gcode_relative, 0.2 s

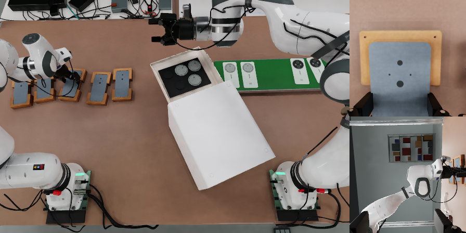R 524 109 400, -1 100 0, 0 0 -100, 89. L 515 594 33, 1 0 -100, -12 -99 0, 73. Camera -76 3 1047, 35 2 -94, -1 -100 -2

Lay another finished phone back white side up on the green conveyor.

T1 G91 G1 X0.0 Y0.0 Z0.0 A0.0 B0.0 C0.0 S89.4
T2 G91 G1 X0.5 Y-3.0 Z25.3 A-0.5 B0.3 C0.2 S62.5
